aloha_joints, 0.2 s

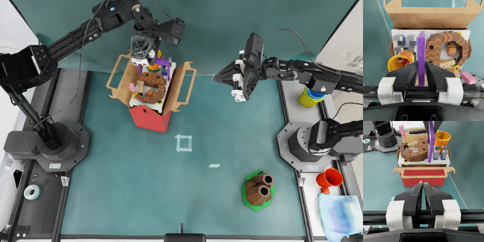R joints -22 -30 37 16 22 -20, 123 -106 296, 22 86 -47, 97 -24 1, 0. L joints 32 9 -20 -6 96 45, 204 101 280, -4 -12 -99, -97 24 1, 11. Camera -304 -1 906, 42 1 -91, 0 -100 -1
[0.555, 0.159, -0.350, -0.096, 1.677, 0.778, 0.16, -0.377, -0.519, 0.643, 0.284, 0.383, -0.356, 0.00]

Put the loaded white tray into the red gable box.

[0.549, 0.129, -0.303, -0.093, 1.639, 0.781, 0.00, -0.377, -0.519, 0.643, 0.284, 0.383, -0.356, 0.00]
